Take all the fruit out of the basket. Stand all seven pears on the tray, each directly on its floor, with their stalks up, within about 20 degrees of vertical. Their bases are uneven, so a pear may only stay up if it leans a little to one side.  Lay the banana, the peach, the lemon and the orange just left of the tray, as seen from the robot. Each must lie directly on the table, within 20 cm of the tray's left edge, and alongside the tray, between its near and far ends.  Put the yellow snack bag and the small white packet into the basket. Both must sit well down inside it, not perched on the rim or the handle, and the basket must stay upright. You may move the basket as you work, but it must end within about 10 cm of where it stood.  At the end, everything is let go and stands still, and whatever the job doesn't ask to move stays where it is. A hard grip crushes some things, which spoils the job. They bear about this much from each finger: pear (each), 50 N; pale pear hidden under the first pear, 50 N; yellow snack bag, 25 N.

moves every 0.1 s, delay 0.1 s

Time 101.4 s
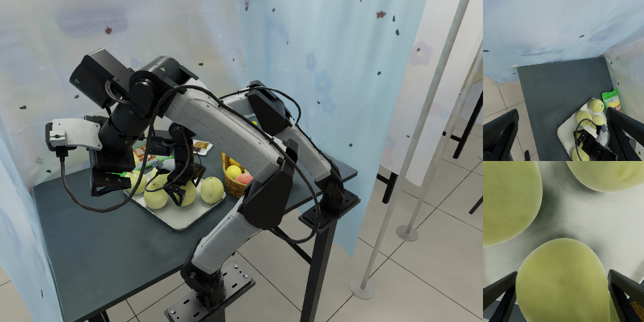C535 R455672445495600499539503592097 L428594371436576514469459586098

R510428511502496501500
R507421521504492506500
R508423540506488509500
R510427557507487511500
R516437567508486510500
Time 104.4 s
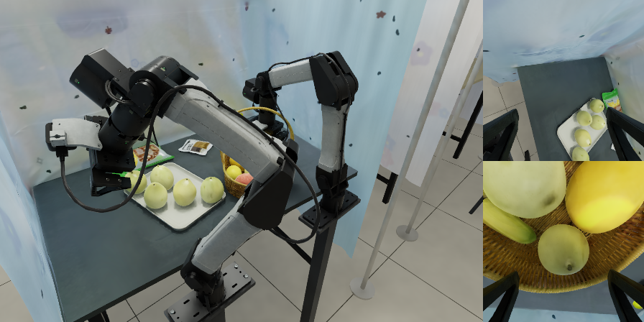C535 R520658495499600505424496565097 L428594371436576514469459586098

R497491498502497503500
R497491498503497503500
R497491498503497503500
R497491498502497502500
R497492499502498502500
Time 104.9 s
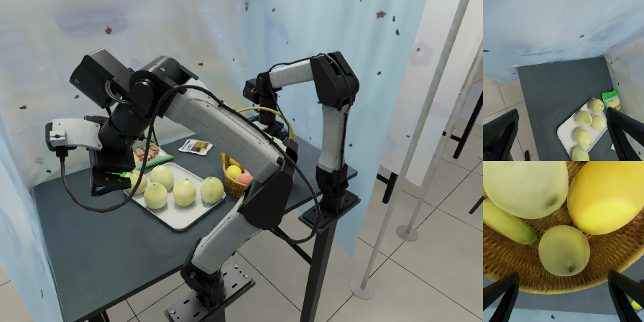C535 R520658494498600506423495563097 L428594371436576514469459586098

R498495500
R499497500
R499498500
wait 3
R496505503501499501493
R492512506503499502493
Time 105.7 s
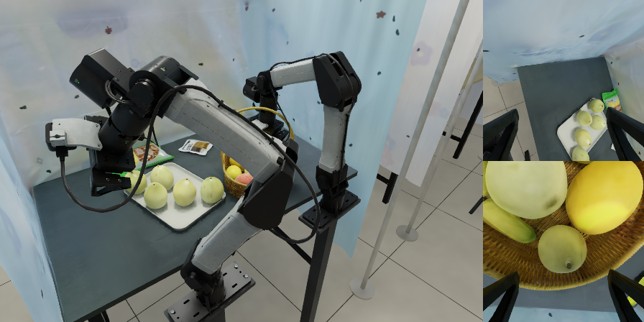C535 R519657494497600507422493562096 L428594371436576514469459586098

R492524505502499502492
R494536503
R498540501499500499500
R499539502
R499536502498500498500
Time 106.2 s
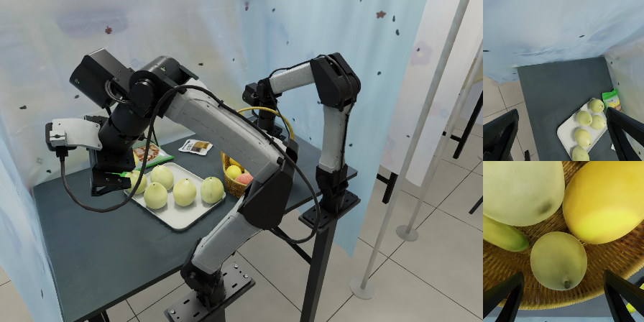C535 R518663495495599510421490561087 L428594371436576514469459586098

R500532501498500498500
R501527500497500498500
R503524498497500497500
R503521498497500497500
R503518497497500497500
